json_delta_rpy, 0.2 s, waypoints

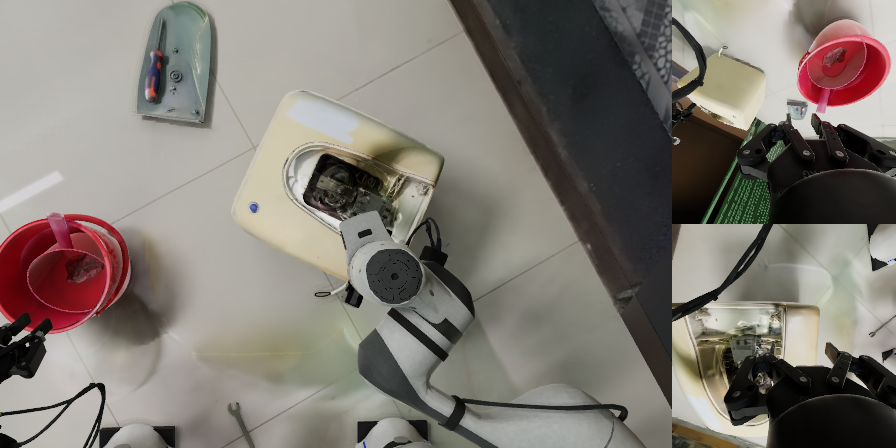R 458 -193 334, 0 0 -100, -91 42 0, 87. L 366 361 400, 54 -35 -76, 20 94 -29, 40. Camera 500 -78 1336, 3 -7 -100, 0 -100 7

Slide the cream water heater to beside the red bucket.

{"right": {"position": {"x": 0.4, "y": -1.1, "z": -13.0}, "rotation": {"roll": -0.1, "pitch": 0.0, "yaw": -0.3}, "grip": 0.98}, "left": {"grip": 0.46}}
